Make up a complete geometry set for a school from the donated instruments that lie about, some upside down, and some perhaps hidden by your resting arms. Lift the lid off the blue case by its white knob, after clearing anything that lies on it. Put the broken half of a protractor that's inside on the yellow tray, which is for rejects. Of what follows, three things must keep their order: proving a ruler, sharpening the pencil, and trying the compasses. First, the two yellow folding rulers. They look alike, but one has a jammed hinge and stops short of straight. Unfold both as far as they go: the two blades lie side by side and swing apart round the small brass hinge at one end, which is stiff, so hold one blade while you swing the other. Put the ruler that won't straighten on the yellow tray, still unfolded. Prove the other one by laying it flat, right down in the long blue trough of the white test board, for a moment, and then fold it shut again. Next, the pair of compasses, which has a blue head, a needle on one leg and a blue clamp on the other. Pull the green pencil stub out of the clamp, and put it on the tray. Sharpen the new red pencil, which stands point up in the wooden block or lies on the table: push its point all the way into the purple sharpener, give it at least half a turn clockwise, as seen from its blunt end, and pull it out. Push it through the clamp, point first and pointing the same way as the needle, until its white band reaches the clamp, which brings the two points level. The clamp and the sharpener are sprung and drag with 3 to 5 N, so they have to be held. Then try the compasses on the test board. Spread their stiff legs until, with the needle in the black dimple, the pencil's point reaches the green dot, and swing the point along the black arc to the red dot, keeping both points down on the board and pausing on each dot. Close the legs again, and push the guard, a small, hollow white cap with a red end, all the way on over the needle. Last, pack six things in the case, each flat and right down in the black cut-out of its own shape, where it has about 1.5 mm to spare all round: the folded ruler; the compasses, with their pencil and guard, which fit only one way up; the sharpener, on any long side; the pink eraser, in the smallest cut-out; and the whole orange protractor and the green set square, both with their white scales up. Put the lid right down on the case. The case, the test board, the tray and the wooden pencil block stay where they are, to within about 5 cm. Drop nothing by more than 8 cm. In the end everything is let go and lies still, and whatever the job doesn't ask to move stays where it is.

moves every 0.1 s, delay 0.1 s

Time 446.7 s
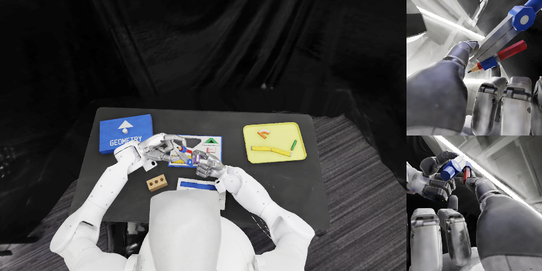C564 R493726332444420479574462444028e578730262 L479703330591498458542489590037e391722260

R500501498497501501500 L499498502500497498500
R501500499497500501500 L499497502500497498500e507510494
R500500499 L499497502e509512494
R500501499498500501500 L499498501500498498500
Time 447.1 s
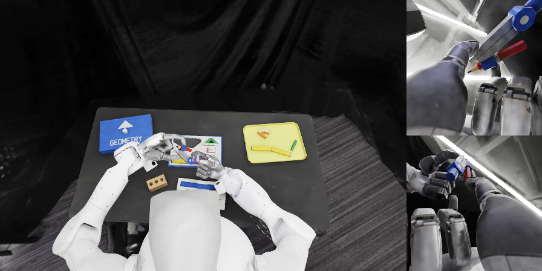C564 R494726331445419482574461445028e578731260 L479702331592495461538487591037e392724258

R500501499497500501500 L499498501500497498500
R500501499497500501500 L499498502500498498500
R501501499497501501500 L498497502500498498500
L498497502500498498500
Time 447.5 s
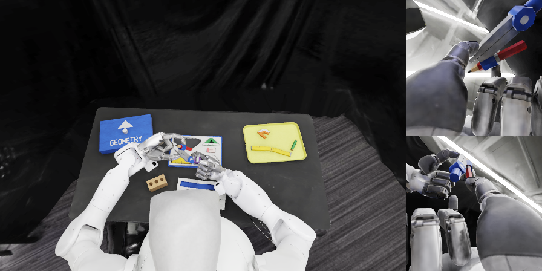C564 R494727331446417486575460446028e579731260 L479701331593493463535486592037e394726257

R500500499498500501500 L499498502499498498500e508510494
R500500499497500502500 L499498502499497498500e509511493
L499499501
hold
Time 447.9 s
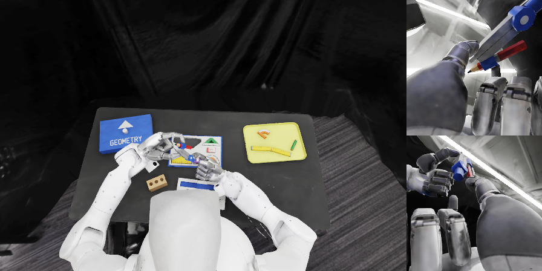C564 R494727331447416489575460447028e579731259 L478700332593490466532485593037e395728255

hold
hold
hold
hold
